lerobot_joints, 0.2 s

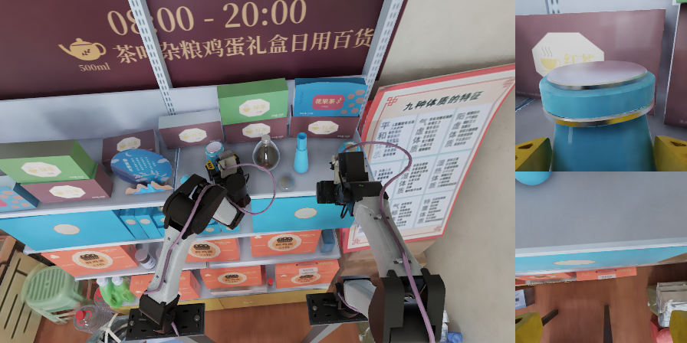R joints -2 65 48 -41 1 2, 287 -261 95, 53 -4 -85, -6 -100 0, 72. L joints -34 135 58 80 -57 4, 479 92 45, 92 39 3, 40 -92 -1, 57. Camera -153 -19 867, 57 -2 -82, -7 -100 -3
{"right_j1.pos": -1.5, "right_j2.pos": 65.0, "right_j3.pos": 48.4, "right_j4.pos": -41.2, "right_j5.pos": 1.2, "right_j6.pos": 1.7, "right_grip.pos": 76, "left_j1.pos": -34.1, "left_j2.pos": 134.6, "left_j3.pos": 58.2, "left_j4.pos": 80.0, "left_j5.pos": -57.4, "left_j6.pos": 3.9, "left_grip.pos": 61}

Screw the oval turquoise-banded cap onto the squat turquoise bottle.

{"right_j1.pos": 0.7, "right_j2.pos": 66.5, "right_j3.pos": 48.8, "right_j4.pos": -40.2, "right_j5.pos": 1.1, "right_j6.pos": 2.4, "right_grip.pos": 77, "left_j1.pos": -34.1, "left_j2.pos": 134.6, "left_j3.pos": 58.2, "left_j4.pos": 79.7, "left_j5.pos": -57.4, "left_j6.pos": 4.0, "left_grip.pos": 89}
